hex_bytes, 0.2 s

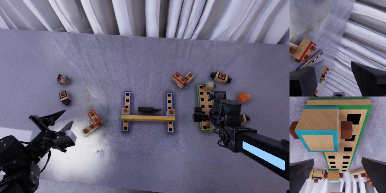R 262 669 241, 5 78 62, -100 1 7, 83. L -290 557 178, 33 36 87, -23 -86 45, 53. Camera 709, -2 91 42, 100 2 0

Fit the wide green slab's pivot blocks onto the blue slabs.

8047FF7FD8017F87FE0008008008008008008005BF
